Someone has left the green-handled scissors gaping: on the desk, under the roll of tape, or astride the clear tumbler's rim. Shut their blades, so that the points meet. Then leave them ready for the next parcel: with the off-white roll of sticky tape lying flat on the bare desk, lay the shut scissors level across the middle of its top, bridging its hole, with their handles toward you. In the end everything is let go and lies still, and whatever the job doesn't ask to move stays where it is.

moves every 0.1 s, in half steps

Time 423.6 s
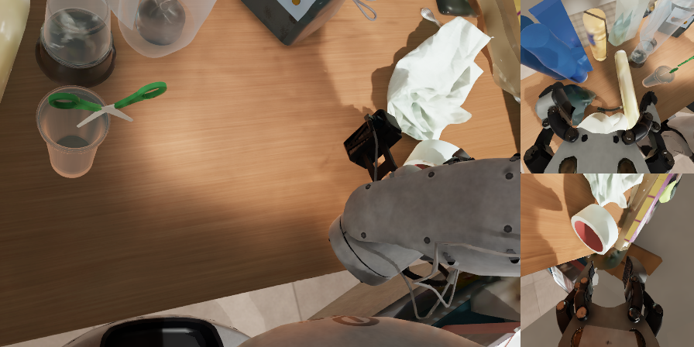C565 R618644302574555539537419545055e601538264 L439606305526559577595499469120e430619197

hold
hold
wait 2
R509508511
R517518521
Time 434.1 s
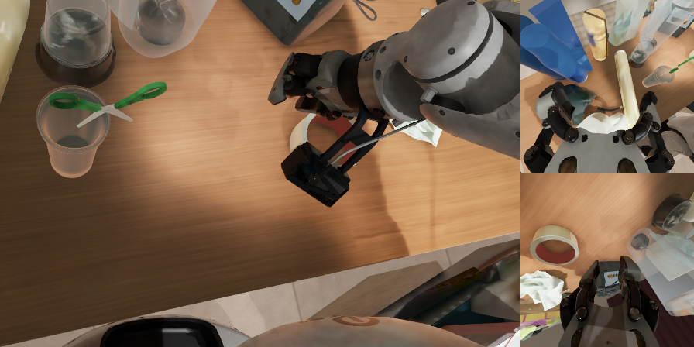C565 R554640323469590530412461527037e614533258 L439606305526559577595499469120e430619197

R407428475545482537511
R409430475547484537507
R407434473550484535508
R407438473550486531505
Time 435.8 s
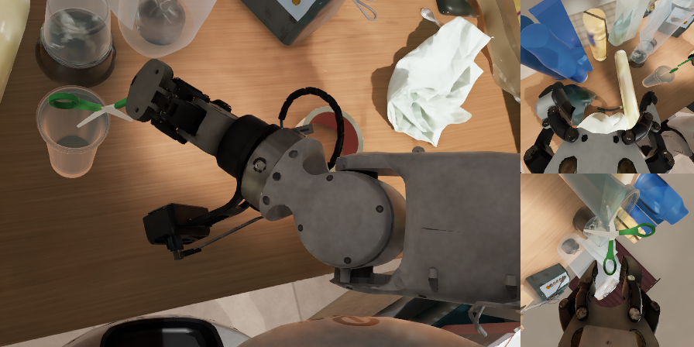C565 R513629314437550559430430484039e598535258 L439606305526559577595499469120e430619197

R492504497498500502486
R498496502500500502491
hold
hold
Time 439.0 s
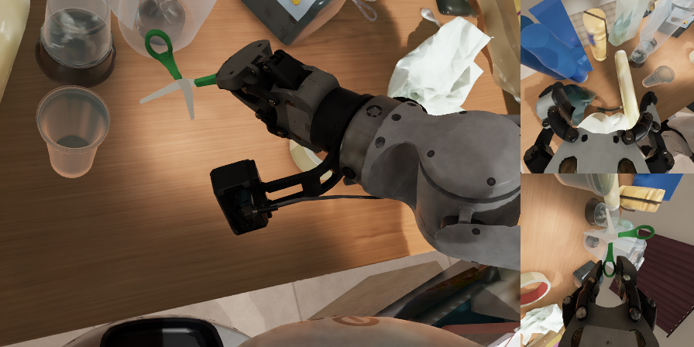C565 R532619316441559555450420533023e629535258 L439606305526559577595499469120e430619197

R555550494441550532490
R544562490443552530490
R536570487444554529490e521534541
R525574481446556527490e508536547
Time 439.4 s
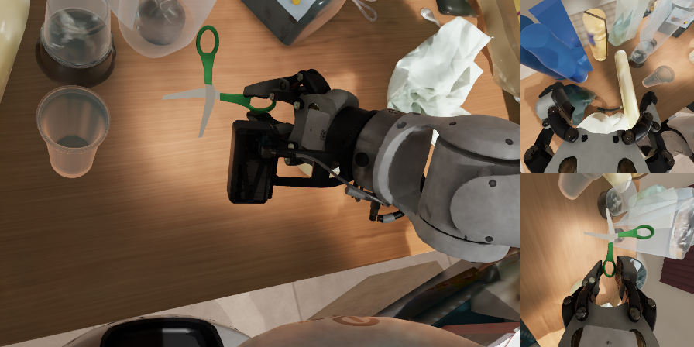C565 R542632314448569550495439579023e637543268 L439606305526559577595499469120e430619197

R519574480448558527490
R513578476448558525490
R513578476448560525490
R511576477450562523490
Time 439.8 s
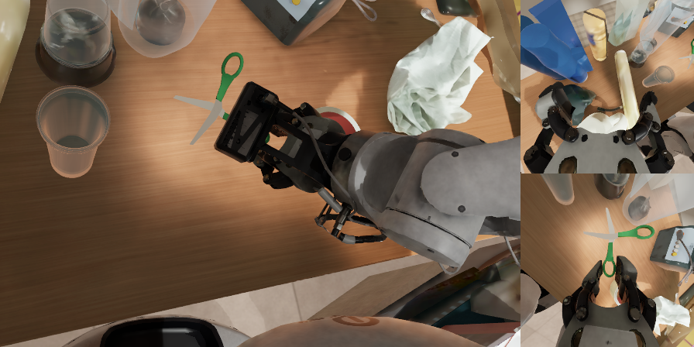C565 R546646310456577545542473587023e639554279 L439606305526559577595499469120e430619197

R513574482452562524490
R511574481459556521490
R511574481465552517490e500572540
R504568482476534511490e486546528
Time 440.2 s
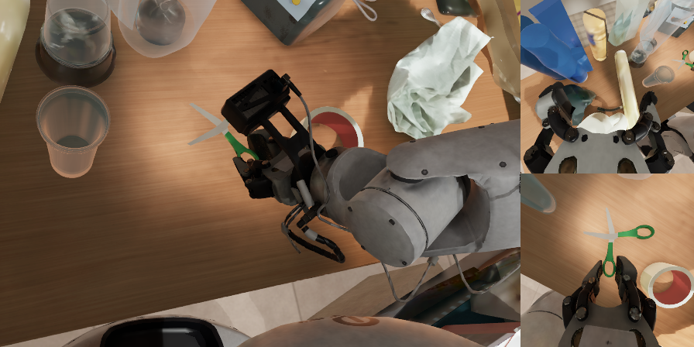C565 R548660307461583540575503566023e641569288 L439606305526559577595499469120e430619197

R505564491487518504490
R505548497494508501490
R503534496e479498507
R500520498e474478500
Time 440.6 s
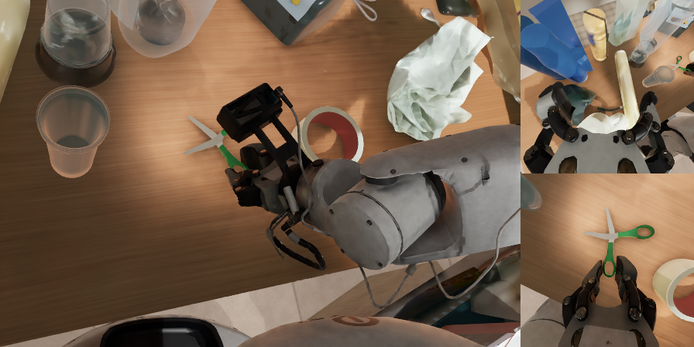C565 R548668306462584539578507562023e638573291 L439606305526559577595499469120e430619197

R504514503
R504506503
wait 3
R500504500
R500508500
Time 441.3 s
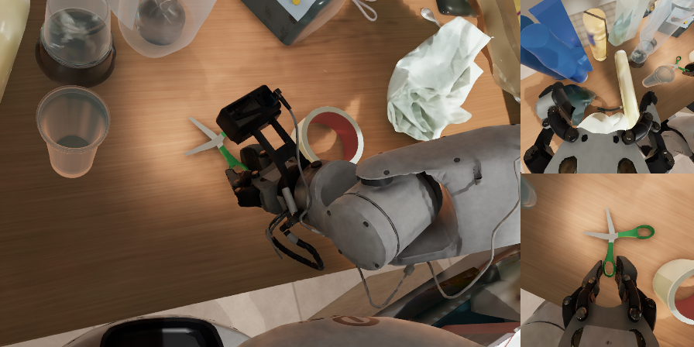C565 R548670307462584539578506562023e636571291 L439606305526559577595499469120e430619197

R500506500500500498514e486488500
R500504498500500498512e488488498
R500500502500500500509
hold
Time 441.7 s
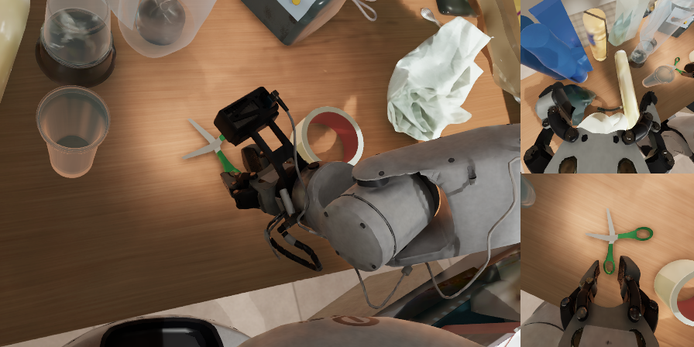C565 R548670306462584539578506562034e634570291 L439606305526559577595499469120e430619197

hold
hold
hold
R500488500499494494518
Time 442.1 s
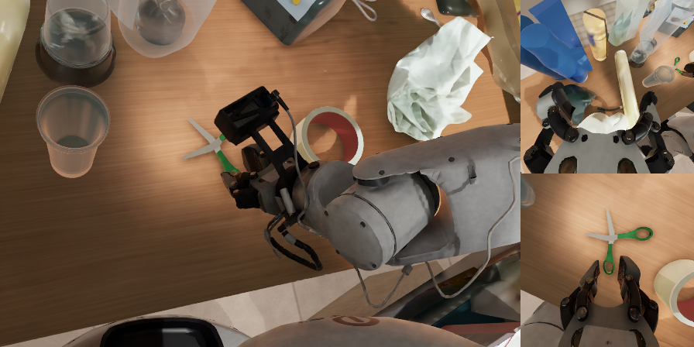C565 R548670306463585538578506562037e633568290 L439606305526559577595499469120e430619197

R500476500499490490518
R498470512494464469535
R500472518487440450525e406396453
R507480553487428446538e392426463
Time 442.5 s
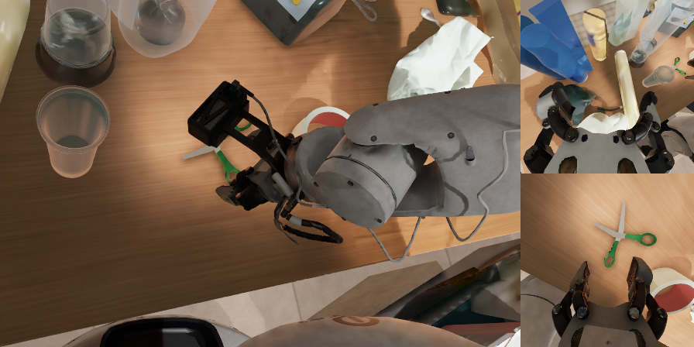C565 R548667306476595519554497584078e623557286 L439606305526559577595499469120e430619197

R508494574485426449525
R510520558482434457537
R502534533478442467525
R499528510484468482515
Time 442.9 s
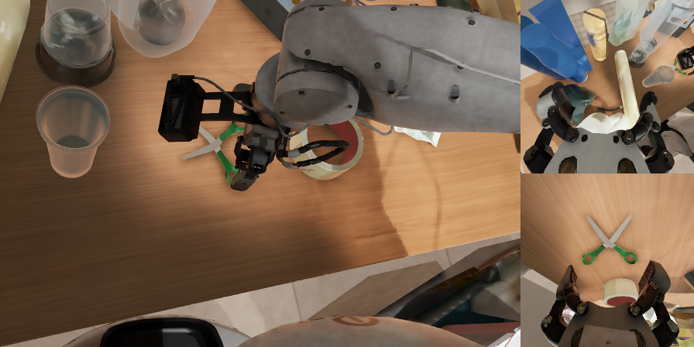C565 R550669315499600500510500599119e607558287 L439606305526559577595499469120e430619197

R495512505497494495500
hold
hold
R501502496
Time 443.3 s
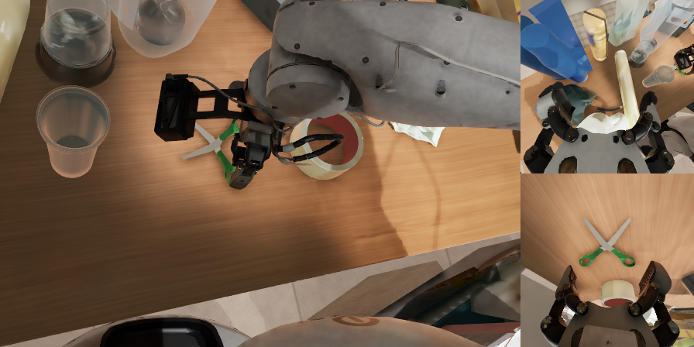C565 R550670316500600499509501600120e606560288 L439606305526559577595499469120e430619197

R501502496
hold
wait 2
R501514496500502500500
R499528494500506500500
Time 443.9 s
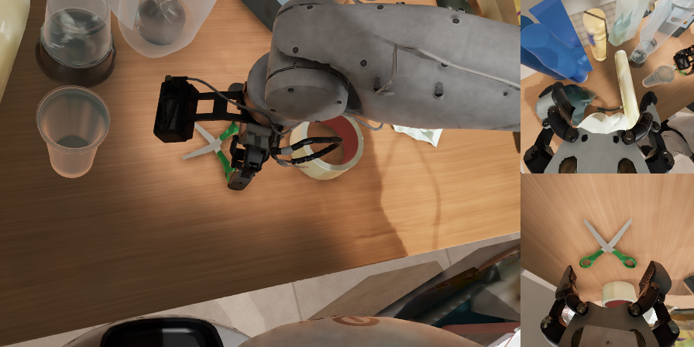C565 R550672315500600500511500599120e605560288 L439606305526559577595499469120e430619197

R501528494
R501520496
R500504500500500500483
R500492502500500500483
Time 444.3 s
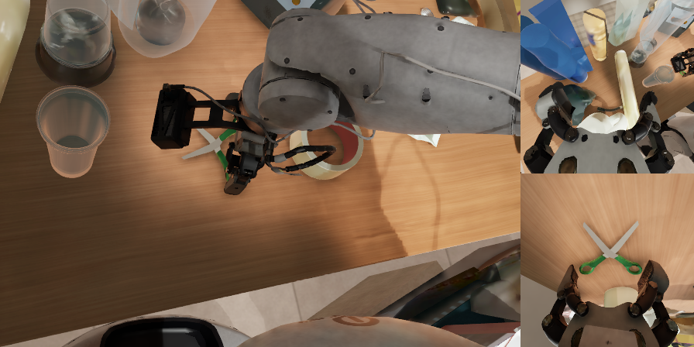C565 R550675314500600499512501599110e604562289 L439606305526559577595499469120e430619197

R504488503500500500472
R510488503500500500481
R512490500500498500472
R514494498500498500481
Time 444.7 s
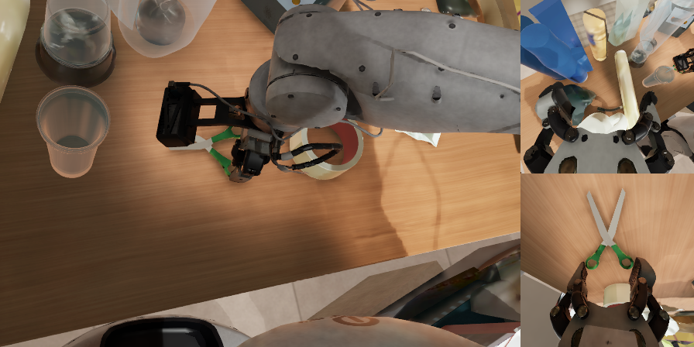C565 R551673315500600499512501599081e606561288 L439606305526559577595499469120e430619197

R514496498500500500471
R514496500500500500480
R510498501502500500466
R508500503502500500476
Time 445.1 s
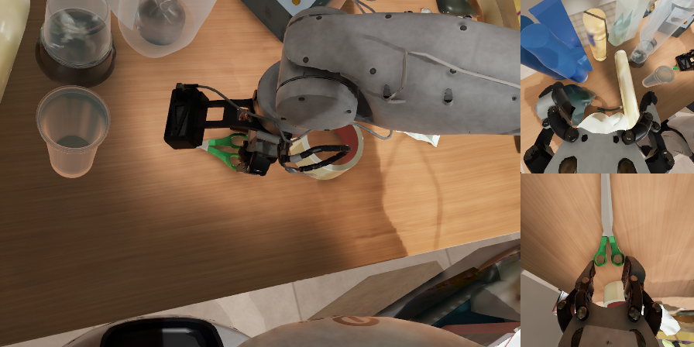C565 R553673314500600499511501599051e608559288 L439606305526559577595499469120e430619197

R506500503500500500480
R506500503500500500480
R504500503500500500481
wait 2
R502490500
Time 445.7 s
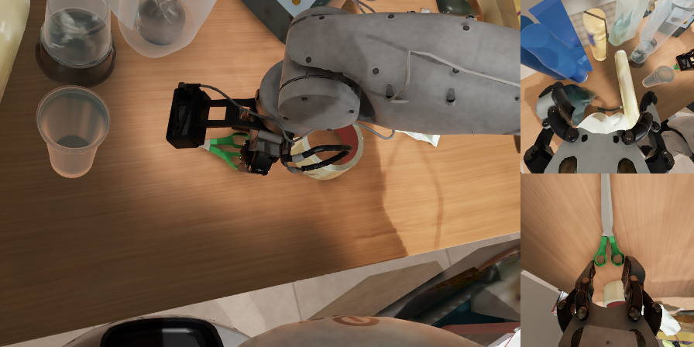C565 R554672314500600499512501599051e608559288 L439606305526559577595499469120e430619197

R502480500
R498470500
R496468499
R496478499
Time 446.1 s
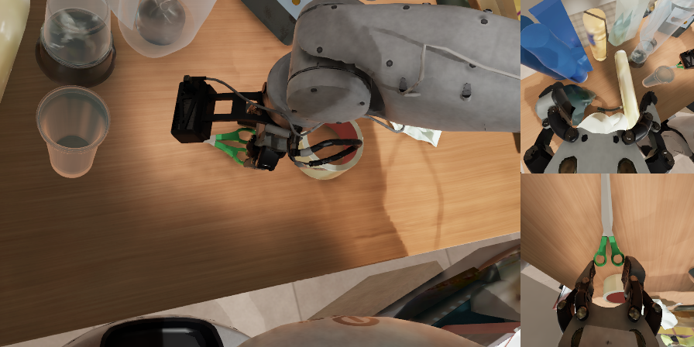C565 R555668315500600499512501599051e609557286 L439606305526559577595499469120e430619197

R496490499
R494498497
R494498497
R496498497
R496498497
R496498497
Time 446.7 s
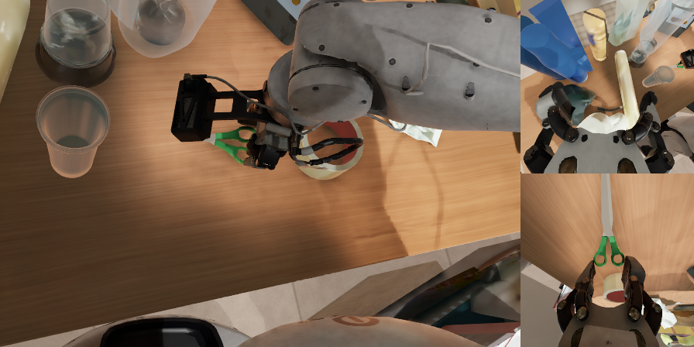C565 R554667315500600499512501599051e610557286 L439606305526559577595499469120e430619197

hold
hold
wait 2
R504482499500510500490
R506466497500522500490
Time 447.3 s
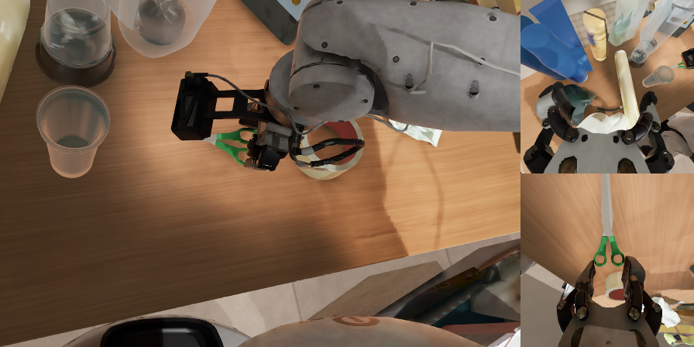C565 R554665314500600498517502599051e611555285 L439606305526559577595499469120e430619197

R514452500502544500490
R521448497502562500490
R535460493500568500490
R546472490500570500490
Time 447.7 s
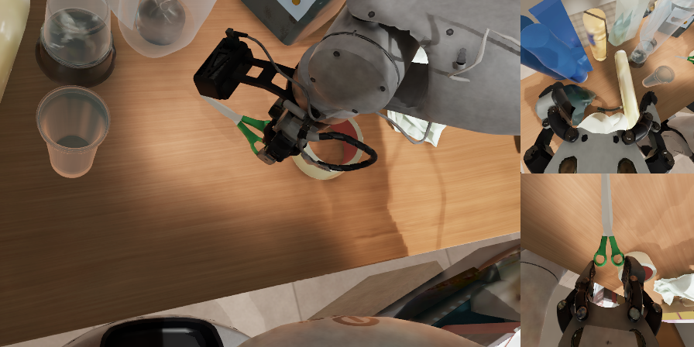C565 R559657312499600499558502582051e616550281 L439606305526559577595499469120e430619197

R556488488500572498490e538474475
R558496488502570500490e540478475
R560500488500570500490
R560498488500572500490
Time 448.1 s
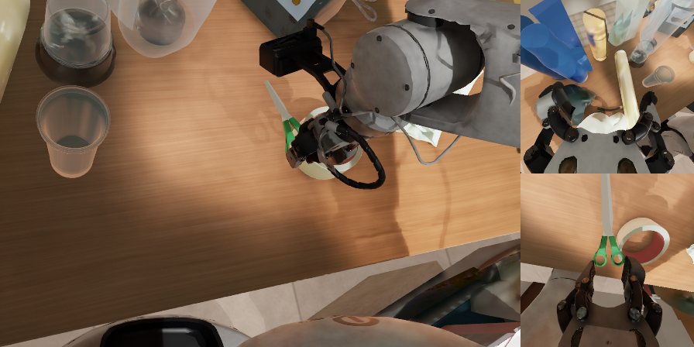C565 R570656309499600499591502542051e625547277 L439606305526559577595499469120e430619197

R556502488500570498490
R554506487500568498490
R548512489500550500490
R542516490500532500490e509484479
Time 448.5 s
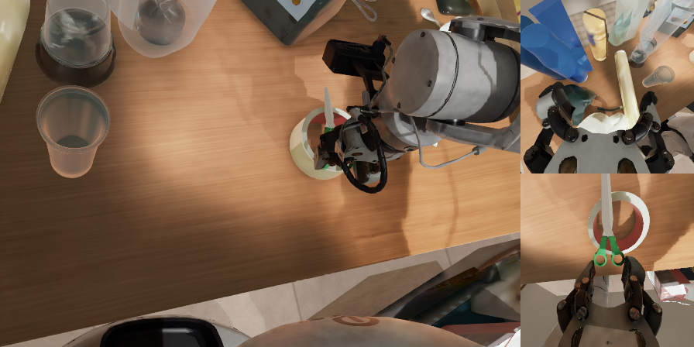C565 R579657306498600500600502501051e634547275 L439606305526559577595499469120e430619197

R525512493500516500490e489480480
R516504502
R506500503
hold
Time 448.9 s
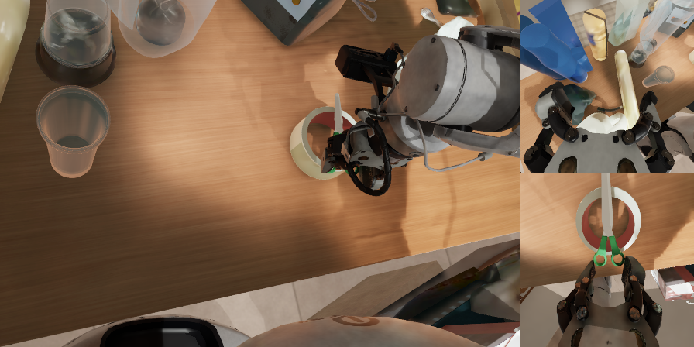C565 R582658306499600500600501497051e633545273 L439606305526559577595499469120e430619197

hold
R500508500
R498516500
R498518498
R500516498e474492500
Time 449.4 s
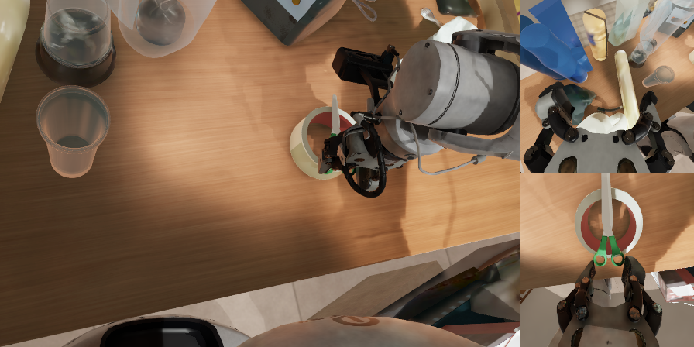C565 R581660306499600501600501497051e632546274 L439606305526559577595499469120e430619197

R500510498e474490496
R506502503
hold
hold
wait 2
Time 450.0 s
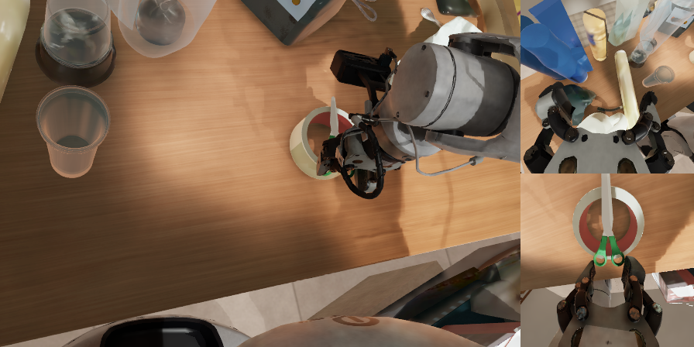C565 R582661306499600500600501497051e629544273 L439606305526559577595499469120e430619197

R500500500500498500519
R500498500500498500519
R500476500500500500517
R502454500
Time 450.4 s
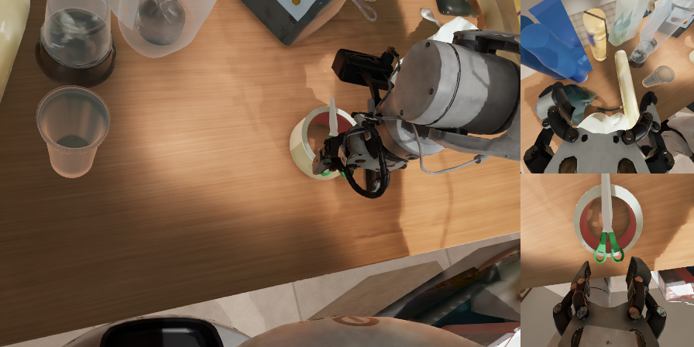C565 R582659306499600499600501497069e630543271 L439606305526559577595499469120e430619197

R523434505e507462447
R543424508e518460432
R575436512
R587450510
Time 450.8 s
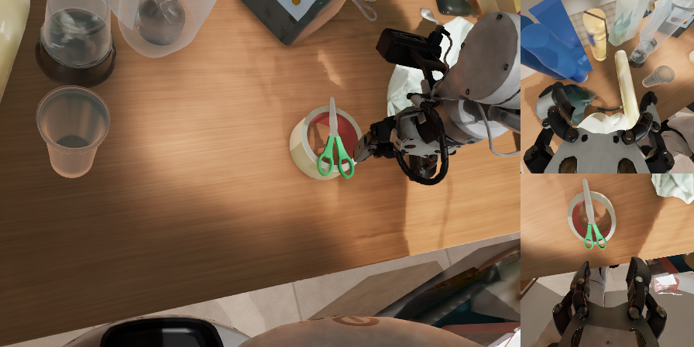C565 R592646307499600500600501498070e634537260 L439606305526559577595499469120e430619197

R580466507500502500505
R564472507500502500505
R534484503
R512494502
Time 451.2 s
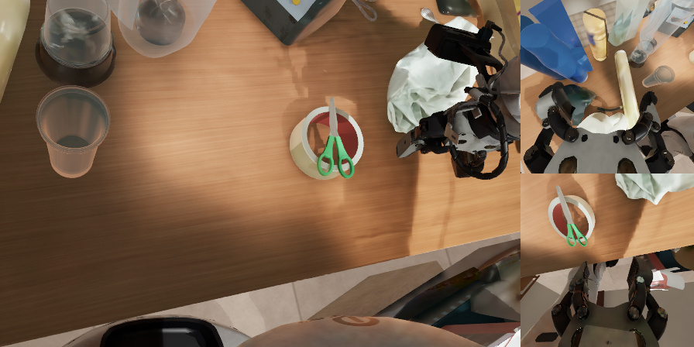C565 R603641308499600500600501497074e640536254 L439606305526559577595499469120e430619197

R500498500
hold
hold
hold
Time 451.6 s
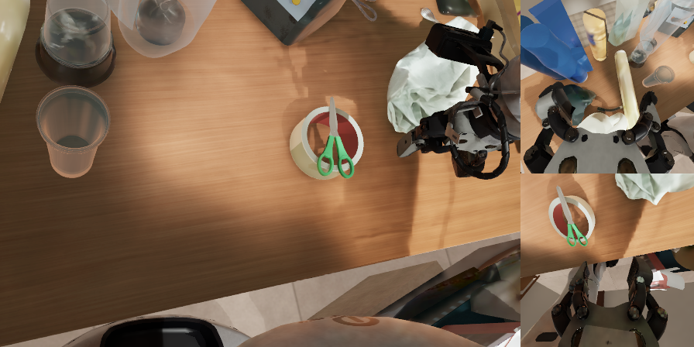C565 R603641308499600500600501497074e640536254 L439606305526559577595499469120e430619197

hold
hold
hold
hold
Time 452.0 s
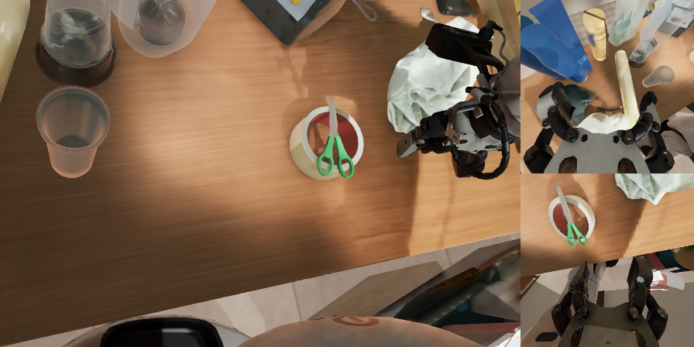C565 R603641308499600500600501497074e640536254 L439606305526559577595499469120e430619197

hold
hold
hold
hold
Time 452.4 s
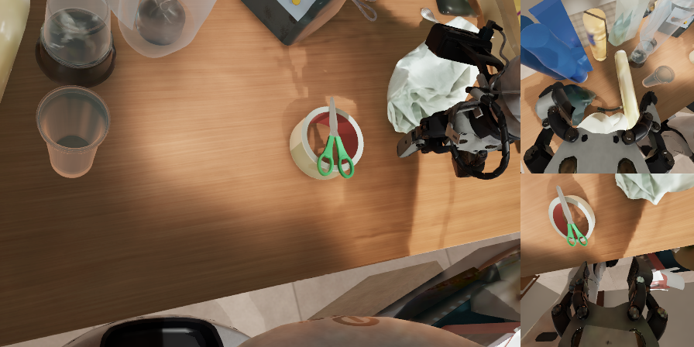C565 R603641308499600500600501497074e641536254 L439606305526559577595499469120e430619197

done
